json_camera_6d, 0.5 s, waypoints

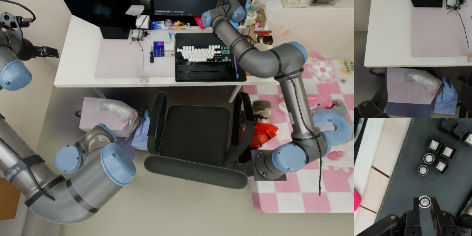R 256 -568 1298, -3 32 95, 40 87 -29, 16. L -518 -248 769, 1 -14 99, 100 0 -1, 88. Camera 1058, -1 -37 -93
{"right": {"position": [0.256, -0.568, 1.298], "rotation": [0.914, -0.375, 0.152, 0.404, 0.869, -0.286], "gripper": 0.016}, "left": {"position": [-0.518, -0.248, 0.769], "rotation": [-0.005, -0.990, -0.143, 1.000, -0.004, -0.011], "gripper": 0.088}}

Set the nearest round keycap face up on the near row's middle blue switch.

{"right": {"position": [0.074, -0.585, 1.250], "rotation": [0.693, -0.685, 0.224, 0.647, 0.728, 0.225], "gripper": 0.016}, "left": {"position": [-0.518, -0.248, 0.768], "rotation": [-0.005, -0.990, -0.143, 1.000, -0.004, -0.011], "gripper": 0.088}}
